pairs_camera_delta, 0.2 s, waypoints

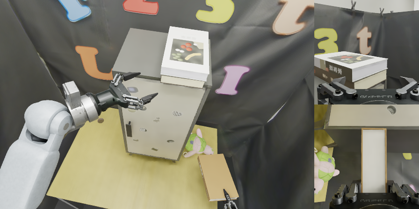R 370 493 1045, -23 -73 64, 3 -66 -75, 42. L -26 -69 588, 82 -38 42, 56 68 -47, 101. Camera 1452, 7 -60 -80

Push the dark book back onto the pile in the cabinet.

R: position x=-23 y=+34 z=+52 rotation rx=-1.2 ry=-0.1 rz=+1.3 grip=-42 | L: position x=+0 y=+0 z=+0 rotation rx=+0.1 ry=-0.2 rz=-0.1 grip=+1
